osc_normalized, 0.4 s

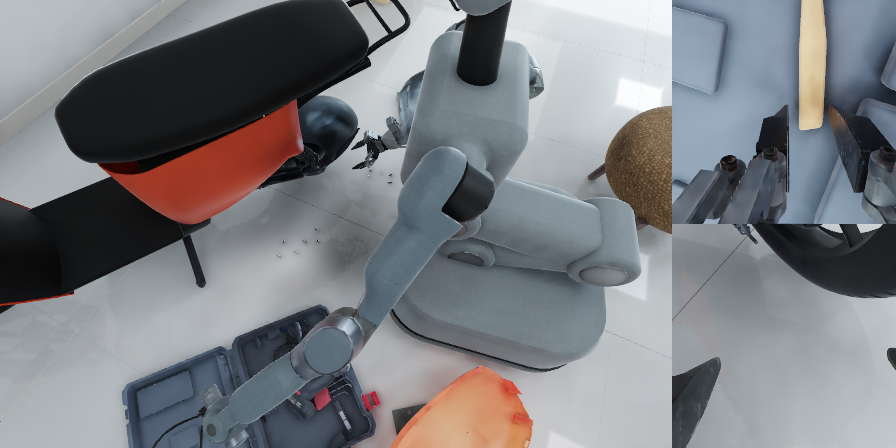R 285 -329 105, 77 23 -60, 27 -96 -2, 101. L 414 680 22, 26 11 -96, -57 -79 -24, 26. Camera 94 626 1244, 13 -49 -86, -96 -27 1

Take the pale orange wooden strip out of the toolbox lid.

[0.000, 0.000, 0.000, 0.000, 0.000, 0.000, -1.00, -0.001, 0.008, -0.012, 0.002, 0.001, -0.001, 0.52]
